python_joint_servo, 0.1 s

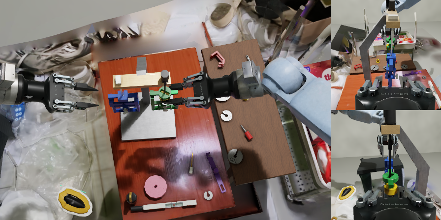R joints -9 38 -46 80 55 12 -52, 473 -39 287, 7 96 -28, 100 -7 -2, 27. L joints -2 -34 46 -75 -48 -5 69, 486 134 308, -5 -87 -50, -100 6 0, 38. Camera 108 6 1352, 30 -4 -95, -13 -99 0
right.servo_j([-0.157, 0.666, -0.808, 1.393, 0.968, 0.217, -0.903])
right.gripper.move(0.027)
left.servo_j([-0.032, -0.601, 0.795, -1.303, -0.839, -0.088, 1.212])
left.gripper.move(0.038)

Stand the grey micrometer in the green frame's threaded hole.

right.servo_j([-0.160, 0.670, -0.813, 1.386, 0.966, 0.224, -0.903])
right.gripper.move(0.000)
